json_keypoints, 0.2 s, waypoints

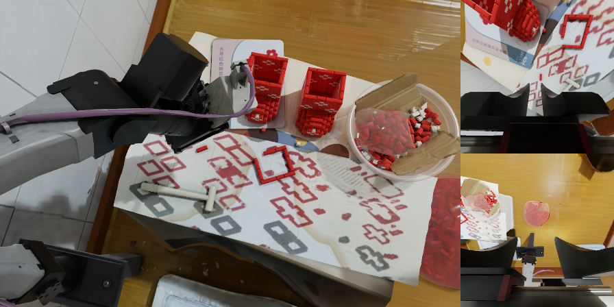R 272 -451 320, 48 -3 -88, -1 -100 2, 87. L 298 191 90, 30 -34 -89, -86 -50 -10, 25. Camera 132 49 639, 23 14 -96, 19 -98 -9
{"right": {"points": [215.4, -447.9, 425.9, 273.2, -397.6, 319.1, 271.7, -504.6, 321.5]}, "left": {"points": [261.9, 231.3, 196.9, 279.1, 179.4, 87.8, 317.7, 201.9, 92.4]}}

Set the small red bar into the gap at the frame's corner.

{"left": {"points": [263.0, 229.3, 195.9, 278.9, 175.9, 87.4, 317.6, 197.1, 91.6]}}
